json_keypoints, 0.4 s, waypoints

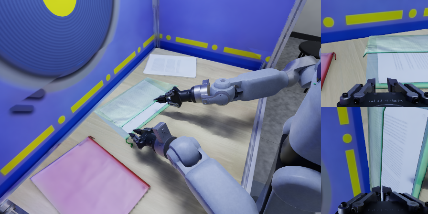R 567 -55 71, 89 28 -37, -40 8 -91, 4. L 572 123 32, 87 -20 -45, -22 -98 0, 21. Camera 213 483 685, 36 -60 -72, -86 -51 -1
{"right": {"points": [461.1, -88.2, 115.6, 572.4, -55.9, 82.3, 562.5, -54.0, 60.2]}, "left": {"points": [467.3, 146.5, 86.6, 567.2, 102.8, 32.5, 576.2, 143.1, 32.4]}}

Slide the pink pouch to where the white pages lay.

{"right": {"points": [465.2, -103.0, 144.1, 575.1, -70.2, 107.4, 566.7, -68.5, 89.3]}, "left": {"points": [429.0, 163.0, 103.1, 524.0, 95.9, 52.5, 544.2, 175.3, 51.7]}}
